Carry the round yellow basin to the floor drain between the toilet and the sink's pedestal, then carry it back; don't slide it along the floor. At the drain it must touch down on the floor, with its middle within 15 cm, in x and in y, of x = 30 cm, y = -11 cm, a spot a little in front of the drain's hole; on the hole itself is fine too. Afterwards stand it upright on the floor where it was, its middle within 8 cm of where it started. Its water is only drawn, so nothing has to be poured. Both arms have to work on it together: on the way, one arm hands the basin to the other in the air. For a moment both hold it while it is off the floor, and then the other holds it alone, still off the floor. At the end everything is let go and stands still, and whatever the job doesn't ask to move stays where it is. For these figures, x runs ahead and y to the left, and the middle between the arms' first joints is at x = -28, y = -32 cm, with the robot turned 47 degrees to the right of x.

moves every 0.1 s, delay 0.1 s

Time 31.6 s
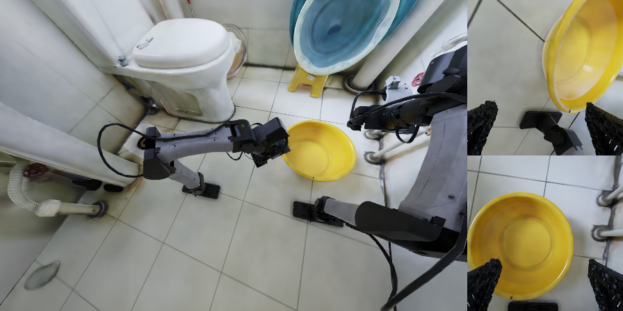C563 R595603324509589545598501480094 L527631312550585514582448523093

done
